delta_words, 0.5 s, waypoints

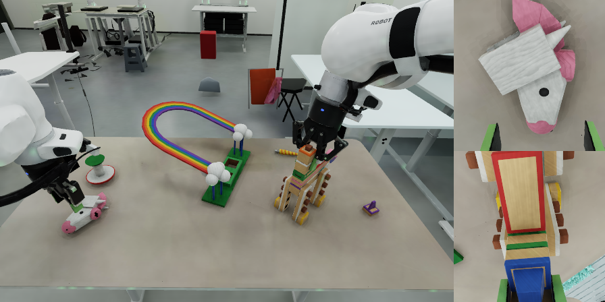R 209 392 460, -19 97 -17, 69 1 -72, 36. L -397 499 404, 0 100 1, 90 0 -44, 64. Camera 584, 1 61 79, 100 -2 0

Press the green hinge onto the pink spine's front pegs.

R right 0 tipaway 0 open 22 L right 0 tipaway 0 close 1
